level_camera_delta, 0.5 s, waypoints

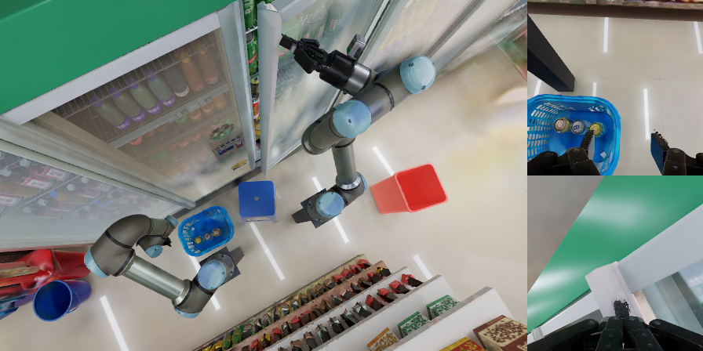R 54 556 446, -90 -28 33, 18 45 87, 0. L -618 1720 -101, 17 94 -30, -86 0 -51, 61. Camera 2397, 0 98 21, 100 0 0

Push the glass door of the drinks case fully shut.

R480500523501503502500 L500500500500500500499
